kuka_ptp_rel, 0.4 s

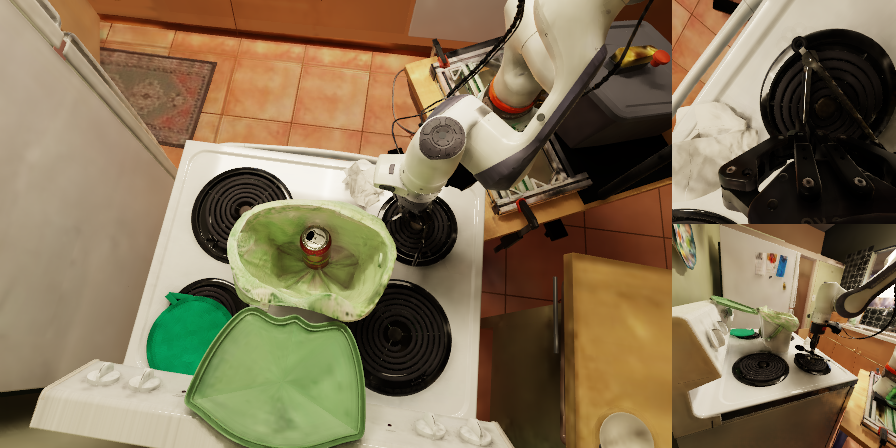R joints 0 -12 31 -148 8 140 10, 373 217 44, 0 -1 -100, -25 97 -1, 6. Camera 624 474 961, -9 -29 -95, -95 31 0

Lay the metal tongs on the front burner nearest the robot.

PTP_REL {A1 -0.08, A2 0.99, A3 0.09, A4 -0.31, A5 -0.58, A6 1.20, A7 0.42}
GRIP(0.0)
